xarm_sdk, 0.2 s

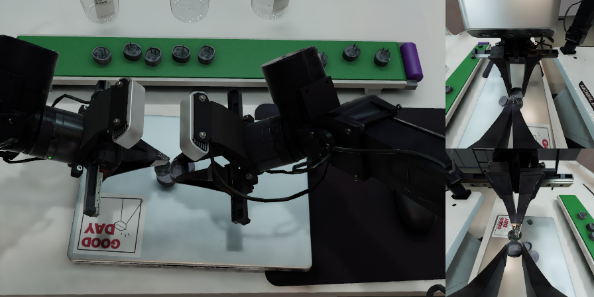R 306 7 115, 0 84 -54, 100 0 0, 27. L 309 38 136, 1 -89 -46, -100 -1 -1, 1. Camera -2 -4 724, 48 -5 -87, -2 -100 5
right.set_servo_cartesian([305.6, 7.1, 115.4, 179.6, -57.4, 90.4])
right.set_gripper_position(264)
left.set_servo_cartesian([308.8, 38.4, 135.9, -179.2, -62.4, -90.3])
left.set_gripper_position(10)

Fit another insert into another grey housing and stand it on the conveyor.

right.set_servo_cartesian([305.6, 7.0, 115.5, 179.5, -57.4, 90.5])
right.set_gripper_position(0)
left.set_servo_cartesian([308.0, 22.0, 137.2, -179.0, -68.7, -91.1])
left.set_gripper_position(0)
